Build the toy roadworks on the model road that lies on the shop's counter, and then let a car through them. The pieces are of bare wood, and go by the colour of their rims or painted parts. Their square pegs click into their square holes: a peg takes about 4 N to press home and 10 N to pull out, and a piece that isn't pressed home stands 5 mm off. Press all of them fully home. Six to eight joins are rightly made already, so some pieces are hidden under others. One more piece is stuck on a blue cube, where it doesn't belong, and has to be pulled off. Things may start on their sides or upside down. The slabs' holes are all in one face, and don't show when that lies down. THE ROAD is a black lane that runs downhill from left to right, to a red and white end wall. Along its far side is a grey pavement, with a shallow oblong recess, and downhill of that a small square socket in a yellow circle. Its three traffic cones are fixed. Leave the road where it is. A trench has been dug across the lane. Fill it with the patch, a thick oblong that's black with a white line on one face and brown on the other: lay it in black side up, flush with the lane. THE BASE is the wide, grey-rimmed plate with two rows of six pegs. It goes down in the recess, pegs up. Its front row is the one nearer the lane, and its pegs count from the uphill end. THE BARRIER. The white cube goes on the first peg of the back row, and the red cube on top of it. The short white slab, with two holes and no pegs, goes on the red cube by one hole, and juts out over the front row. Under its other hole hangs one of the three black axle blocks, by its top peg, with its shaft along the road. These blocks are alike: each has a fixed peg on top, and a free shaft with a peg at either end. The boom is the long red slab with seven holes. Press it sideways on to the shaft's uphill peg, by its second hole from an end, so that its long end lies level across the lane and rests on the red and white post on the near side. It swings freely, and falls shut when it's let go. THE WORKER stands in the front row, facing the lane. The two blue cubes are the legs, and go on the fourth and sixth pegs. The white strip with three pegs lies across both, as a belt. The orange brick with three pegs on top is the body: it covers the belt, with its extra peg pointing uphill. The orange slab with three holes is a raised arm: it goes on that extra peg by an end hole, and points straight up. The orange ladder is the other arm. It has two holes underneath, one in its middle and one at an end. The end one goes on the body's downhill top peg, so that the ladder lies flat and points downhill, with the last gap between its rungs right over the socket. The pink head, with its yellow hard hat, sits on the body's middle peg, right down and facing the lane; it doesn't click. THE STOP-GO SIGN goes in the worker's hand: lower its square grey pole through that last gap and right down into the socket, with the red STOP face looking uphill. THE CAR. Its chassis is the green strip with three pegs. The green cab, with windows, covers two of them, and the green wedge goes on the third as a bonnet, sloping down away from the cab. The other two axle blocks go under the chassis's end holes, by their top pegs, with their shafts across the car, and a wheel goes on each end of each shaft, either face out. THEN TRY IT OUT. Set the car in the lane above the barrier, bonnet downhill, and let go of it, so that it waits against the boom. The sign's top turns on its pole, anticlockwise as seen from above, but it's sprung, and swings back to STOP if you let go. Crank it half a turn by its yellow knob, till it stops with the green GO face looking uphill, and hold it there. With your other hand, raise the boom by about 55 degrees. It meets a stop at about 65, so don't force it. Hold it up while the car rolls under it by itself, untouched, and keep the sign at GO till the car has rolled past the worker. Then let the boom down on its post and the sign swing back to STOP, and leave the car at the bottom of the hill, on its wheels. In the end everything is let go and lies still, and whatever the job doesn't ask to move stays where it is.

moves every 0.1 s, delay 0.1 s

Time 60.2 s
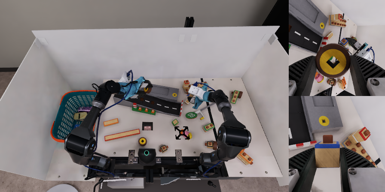C557 R571723396467575557545460580031 L502684379570558541557420516051

R530519489491502498490
R530519487491502498490
R532519485490503498490
R538521482489504498490
R528518485491503499490
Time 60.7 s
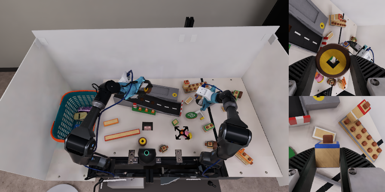C557 R585728393473581553549464580031 L502684379570558541557420516051

R528518482491503500490
R530519479490504500490
R536520476489505500490
R527517481491503500490
R526517478491503501490
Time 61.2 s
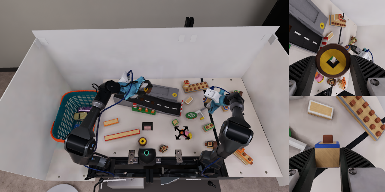C557 R598732388479585548554470578031 L502684379570558541557420516051

R528518475490503501490
R533520470488505501490
R524517476490503501490
R522517474490503501490
R524517471490504502490
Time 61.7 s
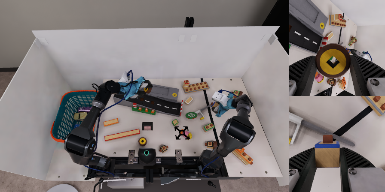C557 R610735381483589542559476577031 L502684379570558541557420516051

R529519465489505503490
R521517472491503503490
R519517471490503503490
R519517467490504503490
R524519461489505504490
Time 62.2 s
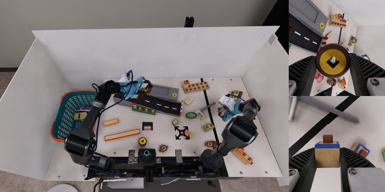C557 R621739372485592536566482573031 L502684379570558541557420516051

R516516469491503504490
R513517470491503504490
R511516471491502504490
R511517469491503504490
R509516471492502504490
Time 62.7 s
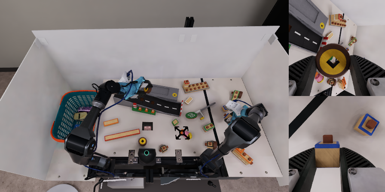C557 R629743362486595529571489569031 L502684379570558541557420516051

R505514476493501504490
R502514479494501505490
R499515481494500505490
R498515483495500504490
R497515484495499504490
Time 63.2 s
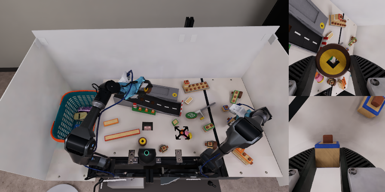C557 R633745357486596526574493567031 L502684379570558541557420516051

R497515484495500504490
R498516483495500504490
R497515484495500504490
R497513487495499503490
R496512489496499503490
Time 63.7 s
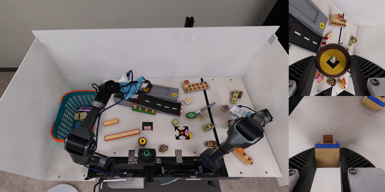C557 R634747354485596524575495566031 L502684379570558541557420516051

R495511490496499503490
R495510490497499503490
R496510491497499503490
R496510491497499503490
R496508493497499502490
R497505495
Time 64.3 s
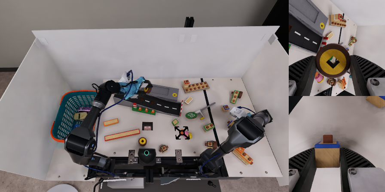C557 R634749352484596522575497566031 L502684379570558541557420516051

R498502497
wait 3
R500503500
R500506500
R500508500
R501509501
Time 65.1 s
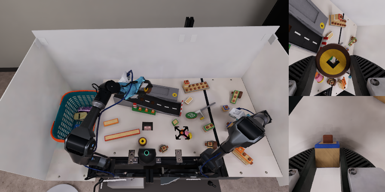C557 R633752351482596520574500567031 L502684379570558541557420516051

R501506501
R502505502
R502506502
R502504503
R501504502
